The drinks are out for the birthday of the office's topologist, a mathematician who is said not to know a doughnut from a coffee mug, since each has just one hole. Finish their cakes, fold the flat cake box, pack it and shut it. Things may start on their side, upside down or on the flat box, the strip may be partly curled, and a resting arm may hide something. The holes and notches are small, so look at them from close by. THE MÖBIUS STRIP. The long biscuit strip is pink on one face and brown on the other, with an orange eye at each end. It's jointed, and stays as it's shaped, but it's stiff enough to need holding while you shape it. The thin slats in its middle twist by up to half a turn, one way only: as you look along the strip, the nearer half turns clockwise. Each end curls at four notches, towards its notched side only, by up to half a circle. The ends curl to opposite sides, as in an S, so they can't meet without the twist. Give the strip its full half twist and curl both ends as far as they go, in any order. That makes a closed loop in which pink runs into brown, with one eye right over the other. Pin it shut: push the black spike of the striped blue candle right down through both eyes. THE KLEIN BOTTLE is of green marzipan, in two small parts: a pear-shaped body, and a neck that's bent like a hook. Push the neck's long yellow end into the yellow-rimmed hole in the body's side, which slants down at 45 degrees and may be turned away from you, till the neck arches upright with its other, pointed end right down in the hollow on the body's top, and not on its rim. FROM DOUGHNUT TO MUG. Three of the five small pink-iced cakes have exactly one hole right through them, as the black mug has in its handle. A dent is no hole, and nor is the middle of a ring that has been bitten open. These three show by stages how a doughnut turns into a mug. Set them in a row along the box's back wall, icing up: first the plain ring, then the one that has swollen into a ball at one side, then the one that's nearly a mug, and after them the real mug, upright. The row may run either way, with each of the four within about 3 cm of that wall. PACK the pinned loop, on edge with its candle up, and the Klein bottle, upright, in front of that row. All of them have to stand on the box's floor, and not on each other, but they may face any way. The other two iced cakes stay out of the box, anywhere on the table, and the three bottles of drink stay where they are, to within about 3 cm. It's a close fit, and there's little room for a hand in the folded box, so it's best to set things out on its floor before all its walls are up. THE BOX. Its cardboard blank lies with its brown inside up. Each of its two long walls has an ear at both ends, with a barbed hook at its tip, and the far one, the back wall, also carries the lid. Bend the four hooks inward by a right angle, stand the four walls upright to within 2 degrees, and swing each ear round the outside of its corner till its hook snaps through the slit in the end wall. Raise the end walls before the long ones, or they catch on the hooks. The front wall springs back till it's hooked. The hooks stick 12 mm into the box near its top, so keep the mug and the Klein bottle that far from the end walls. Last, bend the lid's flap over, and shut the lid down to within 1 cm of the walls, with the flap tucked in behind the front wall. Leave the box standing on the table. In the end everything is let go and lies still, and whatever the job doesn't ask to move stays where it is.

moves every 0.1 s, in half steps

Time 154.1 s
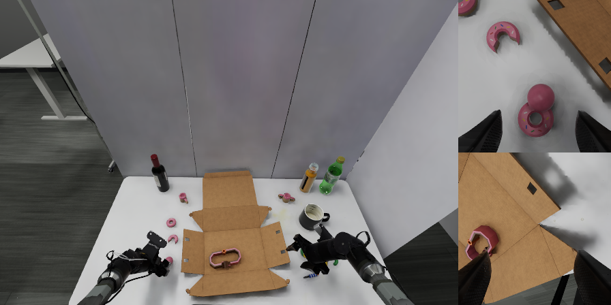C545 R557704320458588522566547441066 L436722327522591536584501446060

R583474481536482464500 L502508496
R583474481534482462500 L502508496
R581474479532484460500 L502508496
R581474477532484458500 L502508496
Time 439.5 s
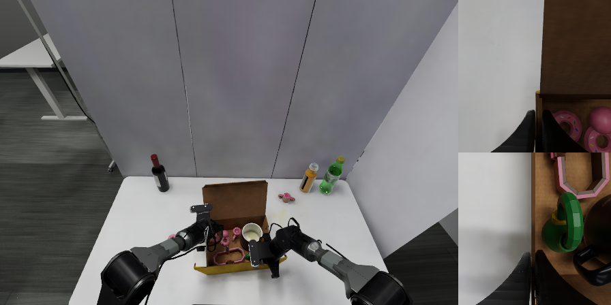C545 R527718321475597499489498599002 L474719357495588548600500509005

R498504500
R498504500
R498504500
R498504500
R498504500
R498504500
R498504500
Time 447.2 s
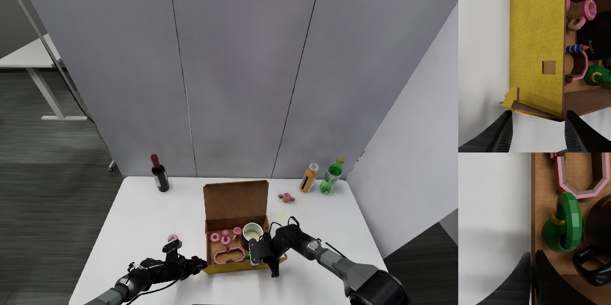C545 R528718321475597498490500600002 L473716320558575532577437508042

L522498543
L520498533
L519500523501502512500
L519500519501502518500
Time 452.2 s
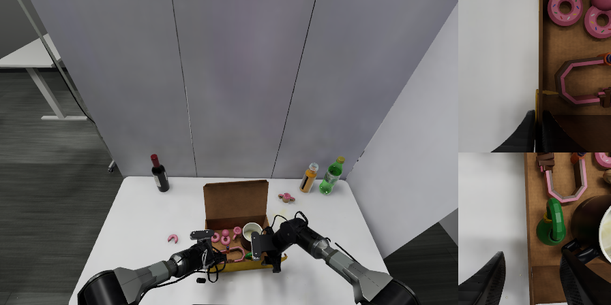C545 R528707322471596500495499600043 L477720325498596527600500508005

R526480501485538513500
R526486501483544515500
R528494496481548517500
R530498494481548517500
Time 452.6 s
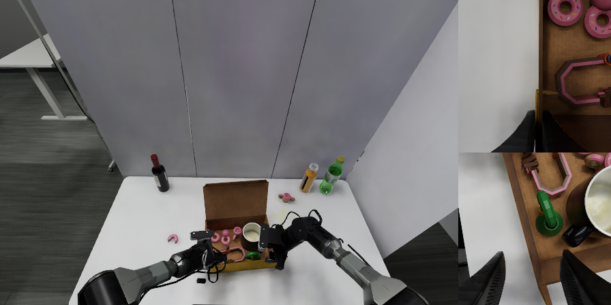C545 R531703323463593501518506598043 L478720324498596527600500508005

R530500494481548517500
R528500494481546517500
R526502495479546517500
R526504497481548517500
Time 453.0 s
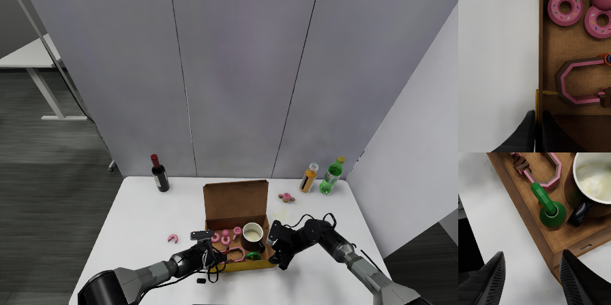C545 R536702321455589502541519589043 L478720324498596527600500508005

R526504497479548517500
R524506497481548517500
R524506497479548517500
R524508497479546517500
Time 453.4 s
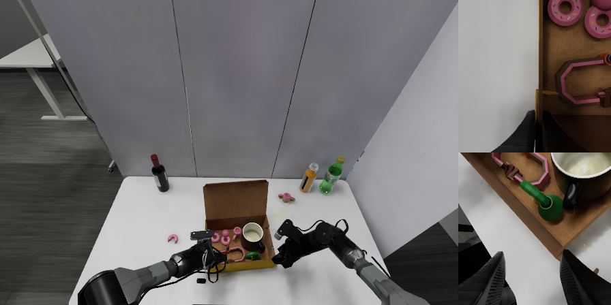C545 R539702321447585505559532574043 L478720324498596527600500508005

R526510497479546517500
R526512497479546517500
R524514495477546517500
R524514495477546517500
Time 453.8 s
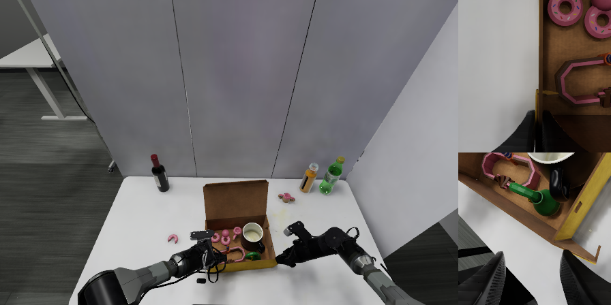C545 R543703320441580510571546553043 L478720324498596527600500508005

R522516493477546517500
R522516493477544517500
R516514495483532511500
R514514495485528511500
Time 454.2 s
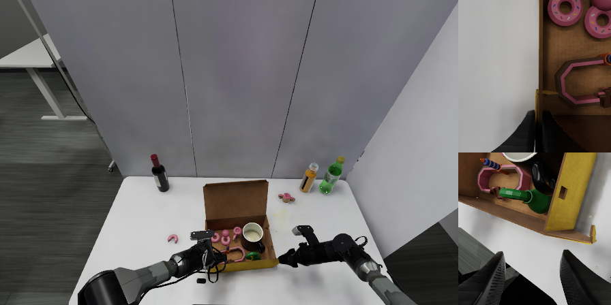C545 R545704319437576515576556532043 L478720324498596527600500508005

R514514495484528509500
R516516493485528511500
R516518493483528511500
R516518493483526511500
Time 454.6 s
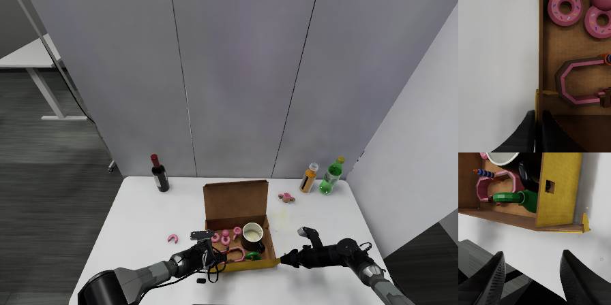C545 R547706318435574518576562517043 L478720324498596527600500509005

R510514495486520507500
R506512496492512504500
R504510498496506502500
R504508498
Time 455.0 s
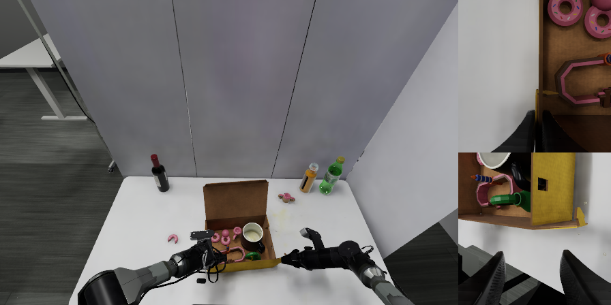C545 R548706318435573520575565510043 L478720324498596527600500509005

R504508498
R506508498
R506508498
R504508496
R504508496
R504508496
R504508496
R504508496
R504508496
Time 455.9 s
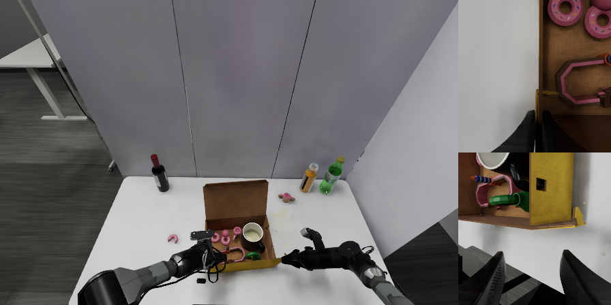C545 R548707318435573520575565509043 L478720324498596527600500509005

R502506498
R502504500
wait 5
R496518500
R492532500
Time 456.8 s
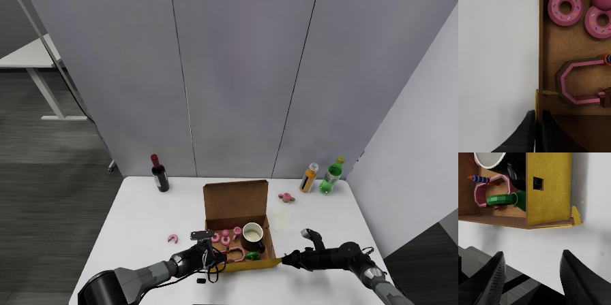C545 R548708318435573520576565509043 L478720324498596527600500509005

R488540507
R487542513498500498500
R485532525
R486522533
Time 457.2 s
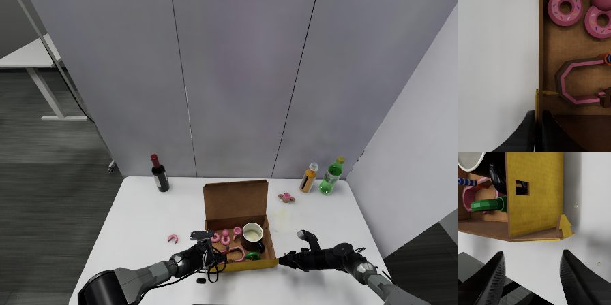C545 R547714320435574520576565507043 L478720324498596527600500509005

R482510541
R479500547
R472498544504500498500
R470496540
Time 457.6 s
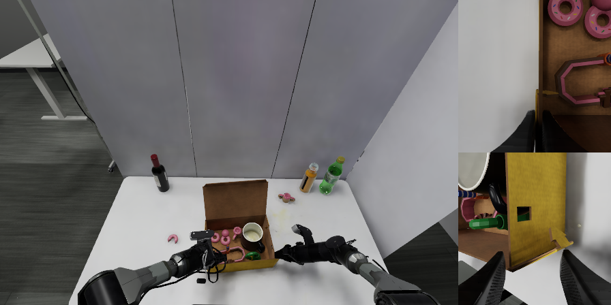C545 R544716326436574519577564508043 L478720324498596527600500509005

R476496529
R475496523502500492500
R477498519501500486500
R481498515503500486500
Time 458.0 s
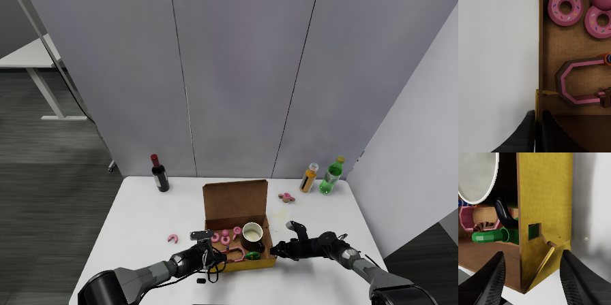C545 R541716329440577520579560508043 L478720324498596527600500509005

R489500511503500476500
R492502506504500466500
R496504504506500458500
R498502502507500454500
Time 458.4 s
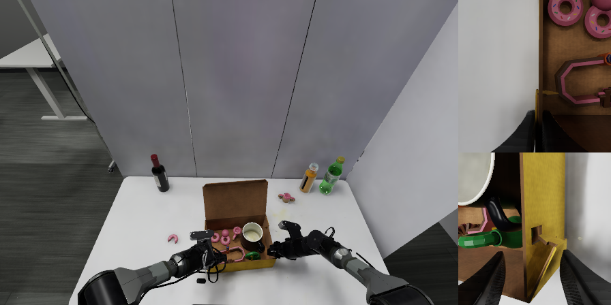C545 R539718329454587520589545508043 L477720324498596527600500509005

R500500502507500452500
R500498504509500451500
R500496506509502453500
R502498506507502454500
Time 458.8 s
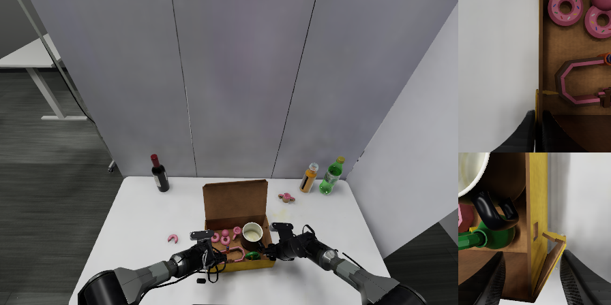C545 R539718328479595522598520510043 L477720324498596527600500509005

R502502504506502460500
R502502504506502464500
R502500504505500478500
R502496504503500488500
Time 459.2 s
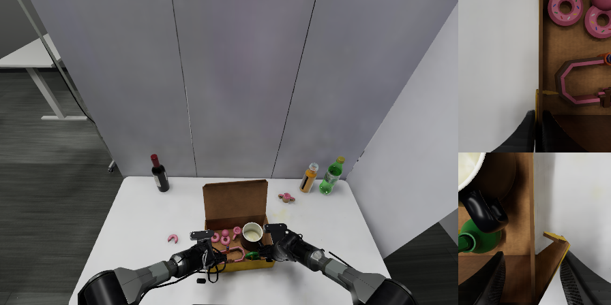C545 R540719328495597524600503509043 L477720324498596527600500509005

R500496504502500494500
R498496504
R498496502
R498496502
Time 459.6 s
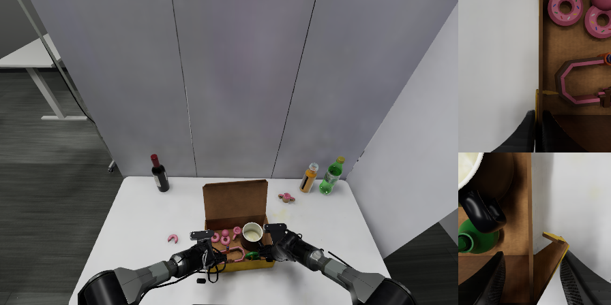C545 R540719328496597524600502509043 L477720324498596527600500509005

R498498502
R498496502
R498496502
R498496504
R498496504
R498496502
R498498502
R500498504502500498460
R502498504502500498460
R502500504502500498472
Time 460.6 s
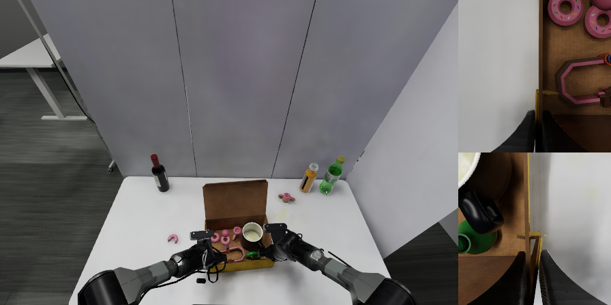C545 R540719328496597524599501510007 L477720324497596527600500509005

R500500504502500498491
hold
hold
hold
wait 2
